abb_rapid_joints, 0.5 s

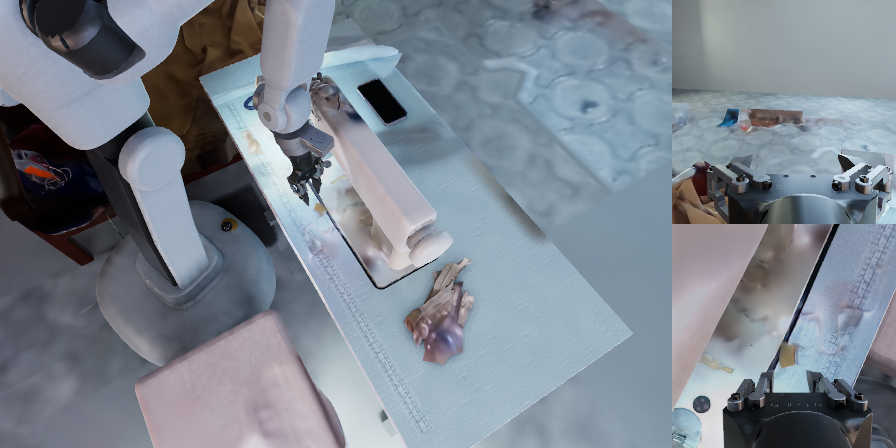R joints -135 -68 18 125 -118 14 -15, 211 -373 43, 1 -15 -99, -100 -7 1, 39. L joints 86 -78 -33 -116 -11 27 4, 536 218 202, 95 -14 -29, -15 -99 -1, 102. Camera -165 -776 945, 35 31 -89, 65 -76 -1
T_ROB_R: MoveAbsJ [-134.6,-68.0,18.2,125.3,-118.3,13.6,-14.7], vmax, fine, tool0;
T_ROB_R: g_MoveTo 38.7;
T_ROB_L: MoveAbsJ [85.6,-77.7,-33.5,-116.4,-10.8,26.6,4.0], vmax, fine, tool0;
T_ROB_L: g_MoveTo 101.7;

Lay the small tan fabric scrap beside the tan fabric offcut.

T_ROB_R: MoveAbsJ [-137.1,-67.3,18.3,122.8,-118.8,13.2,-14.9], vmax, fine, tool0;
T_ROB_R: g_MoveTo 39.1;
T_ROB_L: g_MoveTo 101.8;
